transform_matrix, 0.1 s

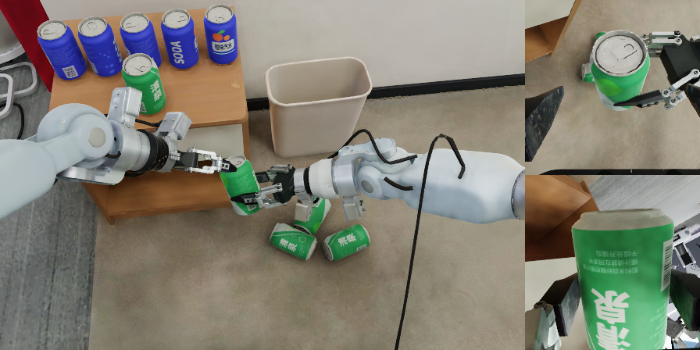R 548 -35 352, 27 87 -41, -81 43 40, 65. L 554 7 438, 19 -62 -76, -47 -74 48, 95. Camera 86 1 1193, 50 -9 -86, -17 -98 0
right matrix: -0.521 -0.811 0.265 0.548 -0.225 0.431 0.874 -0.035 -0.823 0.396 -0.407 0.352; gripper: 0.065
left matrix: 0.862 -0.471 0.186 0.554 -0.270 -0.739 -0.617 0.007 0.429 0.482 -0.764 0.438; gripper: 0.095

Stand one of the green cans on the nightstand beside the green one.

right matrix: -0.513 -0.815 0.269 0.550 -0.216 0.426 0.879 -0.032 -0.831 0.393 -0.395 0.359; gripper: 0.023
left matrix: 0.861 -0.474 0.187 0.555 -0.272 -0.737 -0.619 0.007 0.431 0.482 -0.763 0.439; gripper: 0.096
